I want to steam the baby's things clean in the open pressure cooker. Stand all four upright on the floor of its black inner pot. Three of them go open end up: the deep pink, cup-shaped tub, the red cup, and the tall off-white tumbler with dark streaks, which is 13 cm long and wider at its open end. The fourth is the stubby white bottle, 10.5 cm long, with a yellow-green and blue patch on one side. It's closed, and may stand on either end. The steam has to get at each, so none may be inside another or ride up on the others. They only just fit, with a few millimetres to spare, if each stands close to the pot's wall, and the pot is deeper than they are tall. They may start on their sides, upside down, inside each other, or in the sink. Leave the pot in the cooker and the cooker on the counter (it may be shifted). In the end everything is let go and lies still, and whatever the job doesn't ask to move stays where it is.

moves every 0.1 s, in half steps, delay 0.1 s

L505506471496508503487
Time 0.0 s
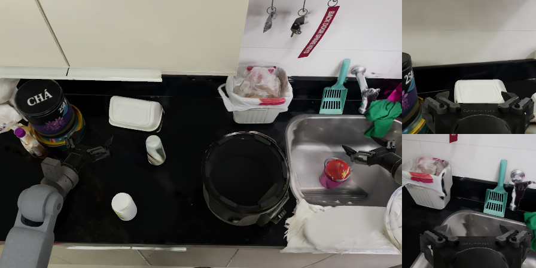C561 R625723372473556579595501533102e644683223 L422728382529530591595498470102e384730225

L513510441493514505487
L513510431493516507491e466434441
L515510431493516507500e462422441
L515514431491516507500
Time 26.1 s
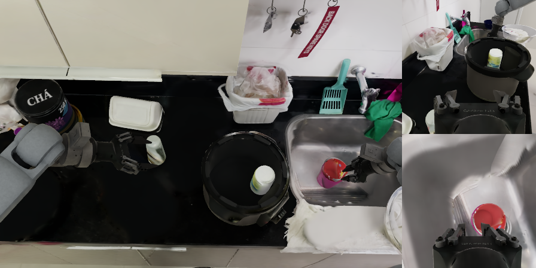C561 R634778363480596518532489594030e633656277 L473707349579557523528500404074e362665256

R507510505502498502500
R507510503
R507506503
R503500504
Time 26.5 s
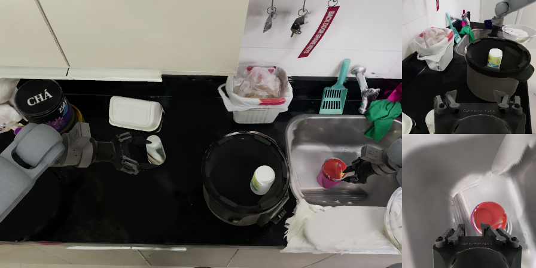C561 R636781363479596518530489595030e633657279 L473707349579557523528500404074e362665256

R501498504
R499498504
R499496504
R499496504
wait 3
R497528507
R494552511
R492550503
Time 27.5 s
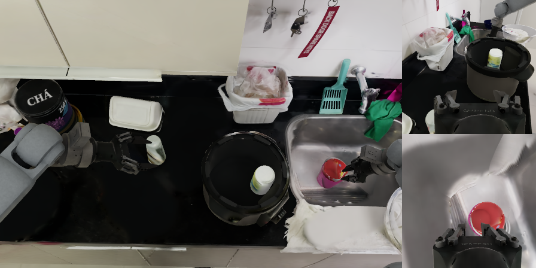C561 R635784365479596520531488594030e632659280 L473707349579557523528500404074e362665256

R494538503
R495534507
R492534503
R496522501
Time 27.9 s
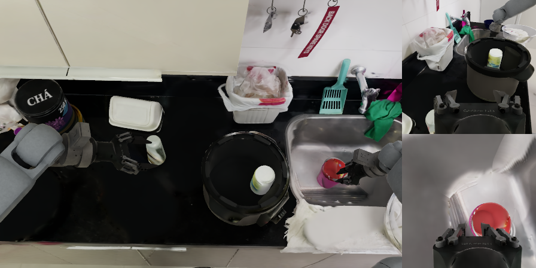C561 R634792366479596519531488594030e630664284 L473707349579557523528500404074e362665256

R496516501
R496516503
R494518503
R496516503
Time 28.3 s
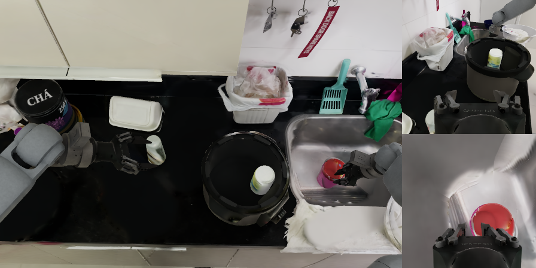C561 R633795366479596519531488594030e630666286 L473707349579557523528500404074e362665256

R496516503
R496516503
R496514501
R498508500500498500470
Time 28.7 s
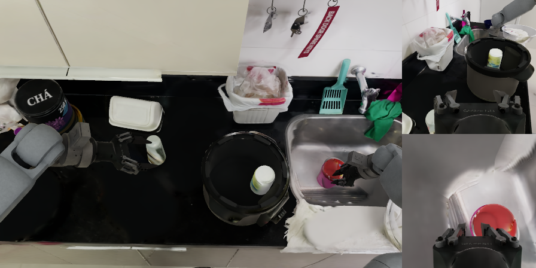C561 R633798367479596519531488594030e629668288 L473707349579557523528500404074e362665256

R500504500500498502470
R500502500498500500481
hold
hold
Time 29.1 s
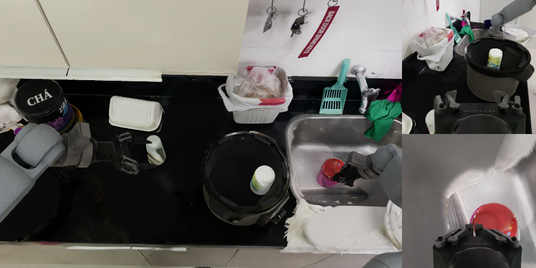C561 R633798367478596519530488595005e628668288 L473707349579557523528500404074e362665256

hold
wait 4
R500488498
R500476498
R502468502
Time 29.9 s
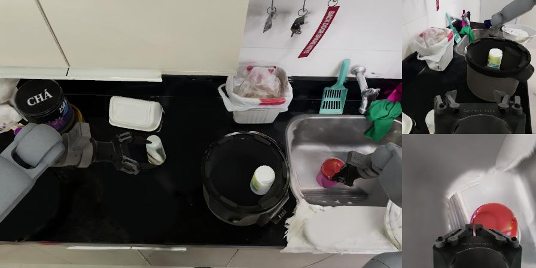C561 R632797367478596518530489595005e628668288 L473707349579557523528500404074e362665256

R504468499
R502480500
R502492500
hold
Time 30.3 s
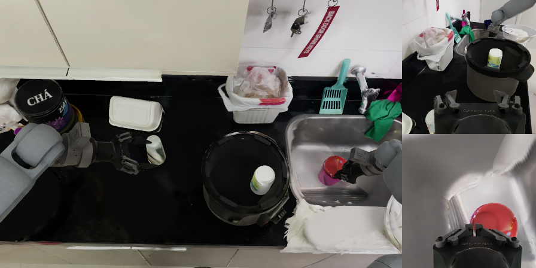C561 R632792367478596518530489595005e629665286 L473707349579557523528500404074e362665256

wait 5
R500512500
R500524500
R498532502
R497528507
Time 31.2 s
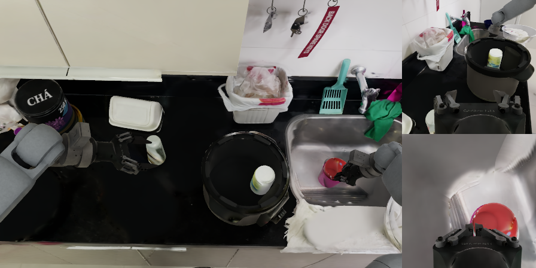C561 R633796366479596518530489595005e629666287 L473707349579557523528500404074e362665256

R499516506
R499504504502500502522
R499500504502500500522
R498500502500500500517
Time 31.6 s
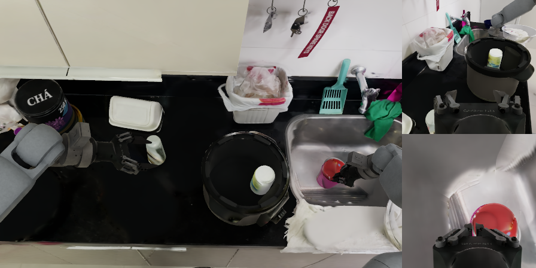C561 R633798367479596518530489595014e628668288 L473707349579557523528500404074e362665256

R498500502500500500505
hold
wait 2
R496510503
R494516503
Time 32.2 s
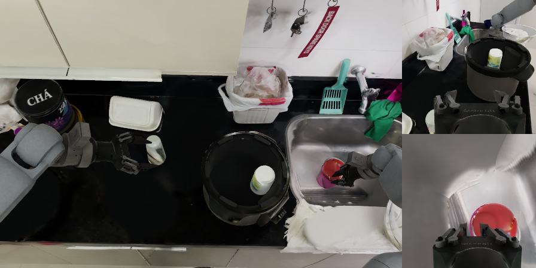C561 R633799367479596518530489595025e628669288 L473707349579557523528500404074e362665256

R494518501
R498508502
R498508502
R498512502
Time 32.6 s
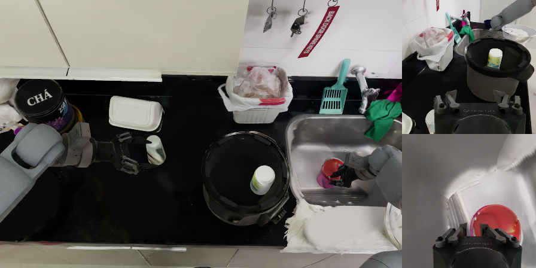C561 R632801367479596518530489595025e628670289 L473707349579557523528500404074e362665256

R496514501
R496514501
R498508502500500500475e492500511
R498502500500500500475e493496509
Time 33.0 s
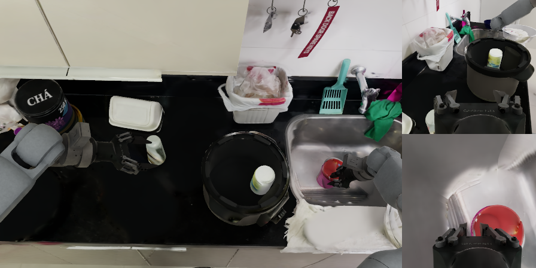C561 R631804368478596518530489595020e627672290 L473707349579557523528500404074e362665256

R506500499500500498485
R504500497500500500493
R502500498500500500493
R502500498500500500493
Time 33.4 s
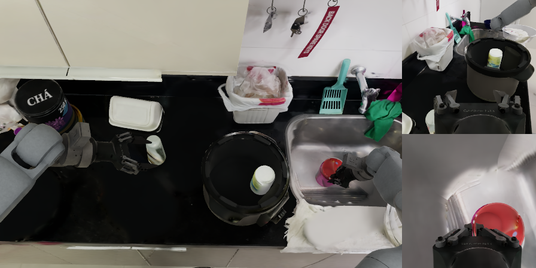C561 R631804368478596519530488595008e626671291 L473707349579557523528500404074e362665256

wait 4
R496470499
R494440499
R494448503
R483452497500496500493
R473446486
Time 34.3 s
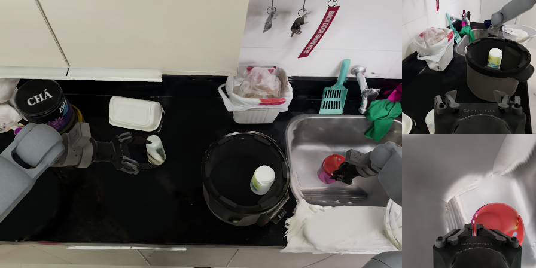C561 R630795368479596519530488595008e628664288 L473707349579557523528500404074e362665256

R467432493500496502493
R473452494
R477454494
R474446488498496500493
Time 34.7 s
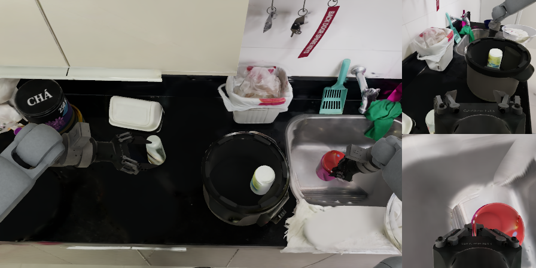C561 R625784366478596518528488595008e630657283 L473707349579557523528500404074e362665256

R467432493500494500493
R475452496
R475454494500496500493
R474446490
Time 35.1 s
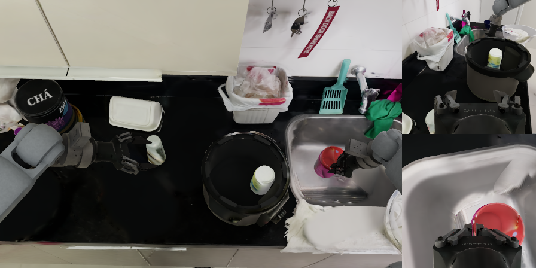C561 R620773365477596518526489596008e631650278 L473707349579557523528500404074e362665256

R469432495502496500493
R477452496
R476454492500496500493 Le502488498
R474444488498496500493 Le502486498
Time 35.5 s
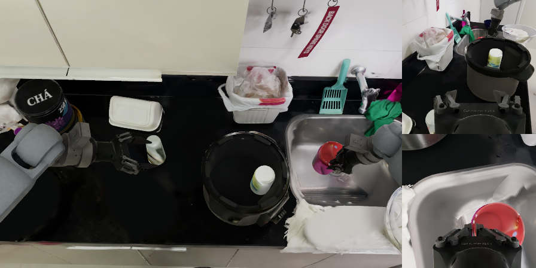C561 R615762363477596517524488596008e632644274 L473707349579557523528500404074e362665256

R469432495500494502493
R479452497
R479454495
R474444492500496498493
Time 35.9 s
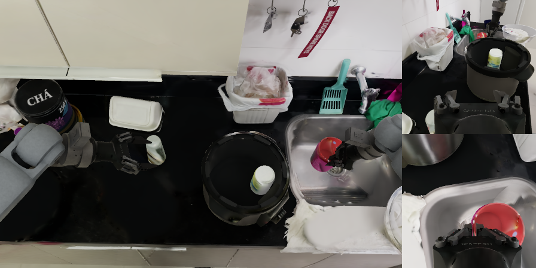C561 R610752362476596517522488597008e632640270 L473707349579557523528500404074e362663256

R467432493
R477450496
R477452496500496500493
R471442495500496500493
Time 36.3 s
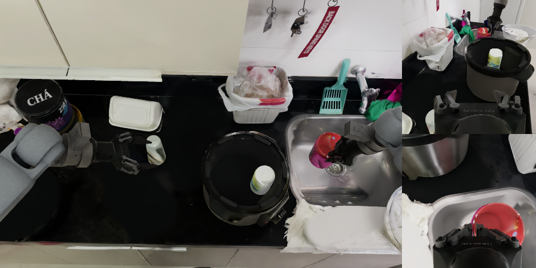C561 R605740360476596516520489597008e631635266 L473707349579557523528500404074e362663256

R467430497502494500493
R473448498 Le502486498
R473450498 Le502486498
R468442493500496500493
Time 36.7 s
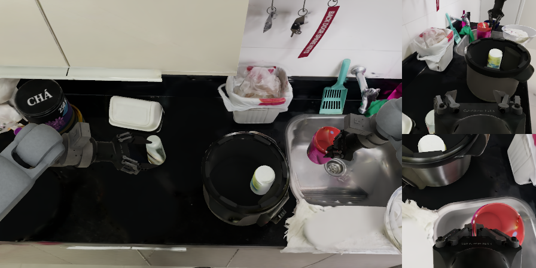C561 R600730360476596516517488598008e630632264 L473706349579557523528500404074e362662256

R463430494502494500493
R473450498
R471454496500496500493
R462448492500494500493
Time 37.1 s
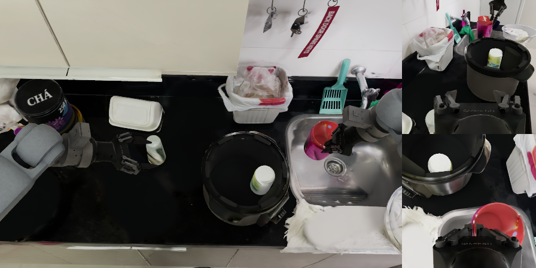C561 R595719358476596516515488598008e628628261 L473707349579557523528500404074e362662256

R454436493502494500493
R467454495
R465458493502494500493 Le502484498
R454454489500494500493 Le502482498
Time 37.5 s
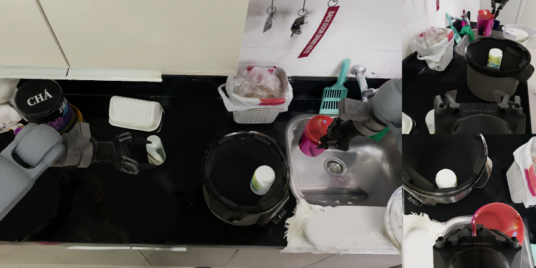C561 R587709356475596515512488599008e626623260 L473707349579557523528500404074e362661256

R444446489500492500493e471460496
R461462494502494500493e473466496
R462470492502494498493
R449470488500494498493
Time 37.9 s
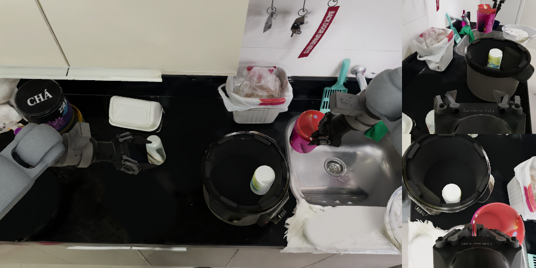C561 R578700354474595514508488599008e621617259 L473707349579557523528500404074e363659256

R437460486500492500493
R454470491502494500493 Le502482498
R454478489502494498493e473474498 Le504480497
R439478485500492500493e468468501
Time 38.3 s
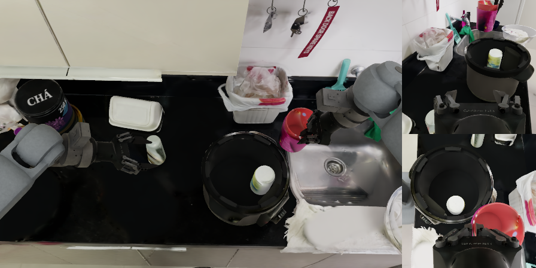C561 R568694352473595513505487599008e618613259 L473707349579557523528500404074e363658255

R433476484502492498493
R454484491
R448488490502494500493
R437490488500492500493
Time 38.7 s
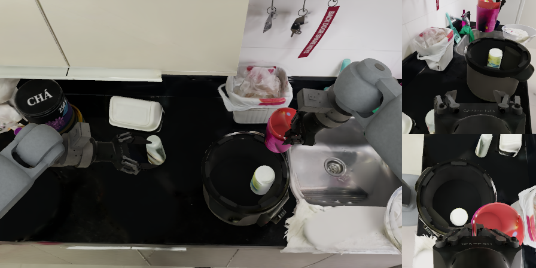C561 R557691349473595513501487599008e612609259 L473707349579557523528500404074e363657255

R425490484500490498493 Le504482497
R448494490502492498493 Le504480497
R448498490502492500493
R437500488500494500493e463476508
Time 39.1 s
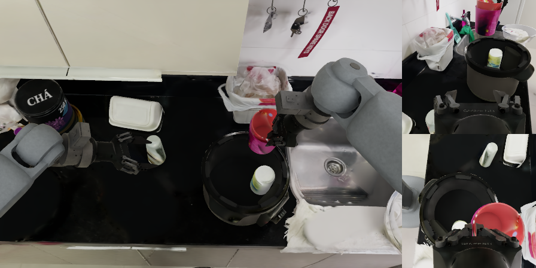C561 R546689347473596512496486599008e609606261 L473707349579557523528500404074e363655255

R426502481500492498493e453472509
R451502487502494498493
R449502488502494498493
R437502488502492500493 Le504482497
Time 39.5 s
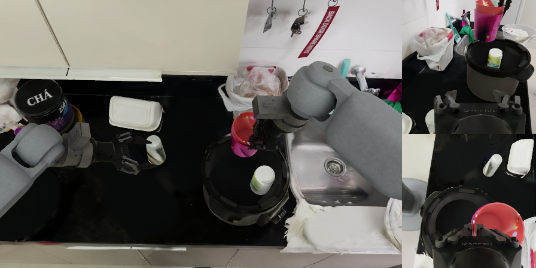C561 R533689345473595512492486599008e601602263 L473707349579557523528500404074e363655255

R425504484500490500493 Le504482497
R449504488500494498493e461482508
R447504488502494498493e457480507 L495506497501506494527
R438504490502492498493 L493512495502512488527
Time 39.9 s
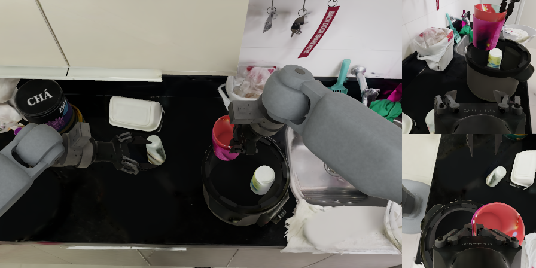C561 R521690342472595511487485598008e595599266 L473706348580556522527500404078e364653255

R428506483500490498493 L488518498502512486519
R448502490500494500493 L490514500501508492505
R448502492502494500493 L490514500498508490500
R436504490502492500493 L491512495500512488500
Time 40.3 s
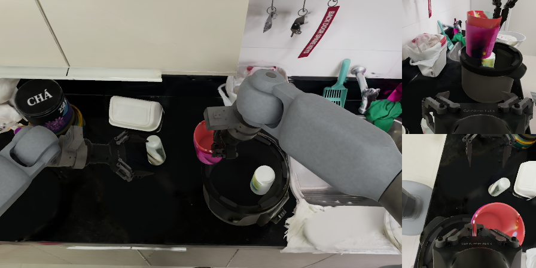C561 R509691340472596510482485597008e588597268 L472709347586549516518499402101e363656256

R425508484502490500493 L486518498502512488500
R448504490500494500493 L490512500503508491500
R458522488498488500493 L490514500500508490500
R453540487498482500493 L491512495500514486500
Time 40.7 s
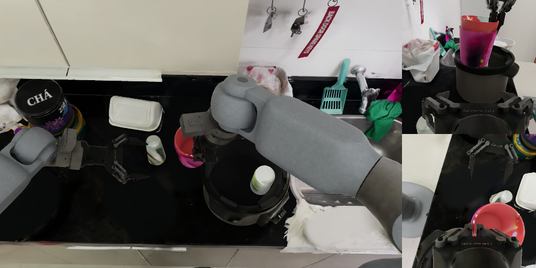C561 R497692337472596509477484596008e581596272 L470711346591541509510500400101e364656259

R450550482498480498493 L486520498500514488500
R465534485498486498493 L488514504501508494500
R478532489498488498493 L490510504501506494500
R483534493498488500493e507528541 L494506499501508492500
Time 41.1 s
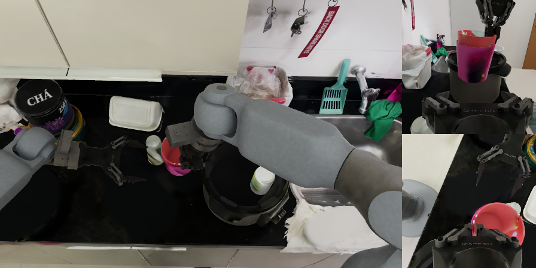C561 R490700334472596504466486593008e577599278 L469714344594534501501500400101e366654265

R485536492498488500493e513532546 L492510501501506494500
R486528490496490501493 L494508503501504496500
R489522492498492500493 L496506501501504496500
R491516495498494500493 L498504500
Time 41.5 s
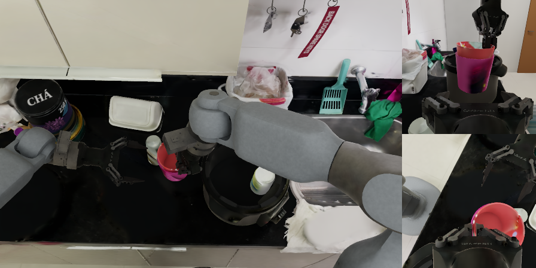C561 R488707333472596501460487591008e578603285 L468715344596529497497500400101e367653269

R493514497498494500493e510522525 L496504501500502498500
R493514497500494500493e513524528 L498500500499504496500
R491512495498494500493 L496502501
R491512495 L496504503502502498500
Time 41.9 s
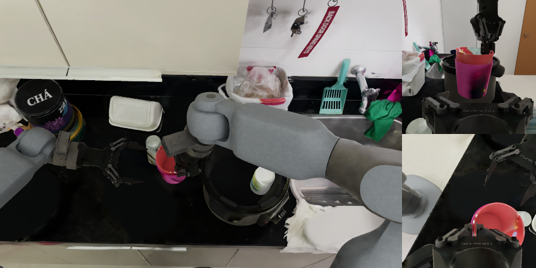C561 R487710333472596499456488589008e578606289 L468716344596527495494500400101e368653271

R493508497
R494502501e508512513
Re510512511
R496498499
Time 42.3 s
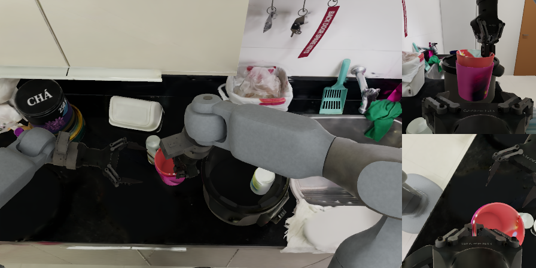C561 R486711332472596498455489589008e578607291 L467716344596526494494501400101e368653272

hold
hold
hold
hold
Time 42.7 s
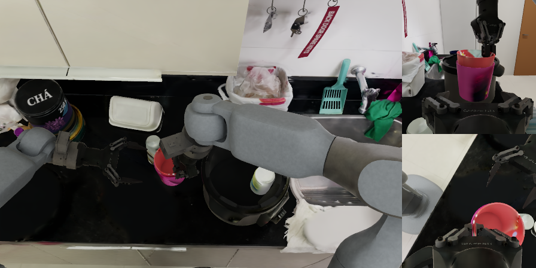C561 R486711332472596498455489589008e579608291 L467716344596526494494501400101e368653272

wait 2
L530506497504500501500
L556510495507500503500
L554508485505504503500
L544508487
L540510494
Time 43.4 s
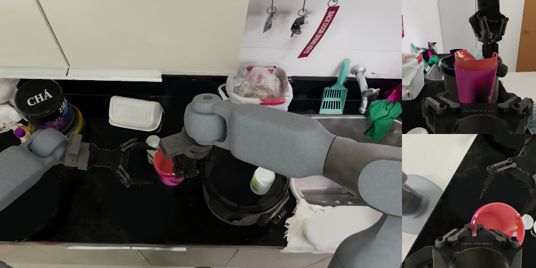C561 R486711332472596498455489589008e579608291 L475717344596528495494505400101e370651275

L537512492
L521506493
L519504493
L520506497
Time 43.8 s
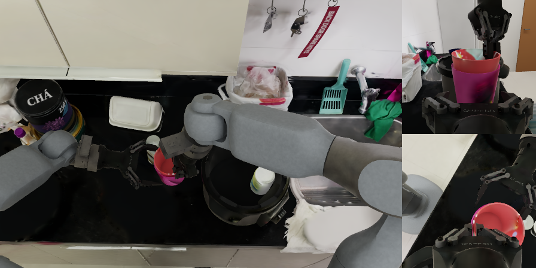C561 R486711332472596498455489589008e579608291 L481719343596528495493505400101e372649278

L521506495
L517504495e499508504
L517504495e498510502
L515506496
